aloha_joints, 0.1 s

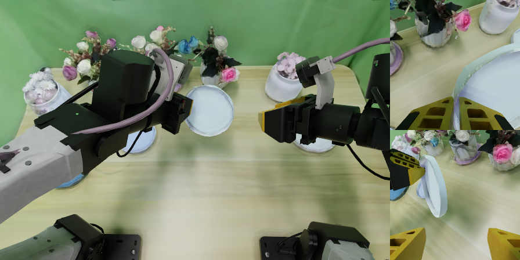R joints -7 52 43 -44 -47 -15, 235 -134 212, 50 69 -53, 57 -72 -40, 54. L joints -30 65 39 -11 9 -5, 288 37 171, 61 -53 -59, -55 -82 17, 2. Camera -5 6 584, 48 2 -88, 2 -100 -1
[-0.525, 1.129, 0.685, -0.196, 0.162, -0.095, 0.03, -0.117, 0.901, 0.757, -0.762, -0.826, -0.267, 0.57]

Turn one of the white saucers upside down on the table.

[-0.393, 1.071, 0.606, -0.146, 0.397, 0.233, 0.00, -0.018, 0.837, 0.553, -0.492, -1.008, -0.140, 0.56]
